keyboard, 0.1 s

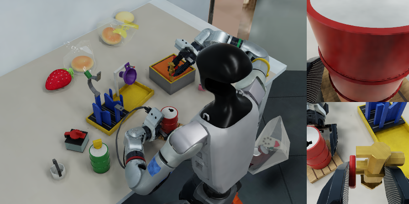R 71 913 1044, -71 53 -47, -54 1 84, 30. L 58 1042 903, 76 27 59, 61 -1 -79, 81. Camera 1089, 0 72 70, 100 0 0

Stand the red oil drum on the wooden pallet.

R> x12
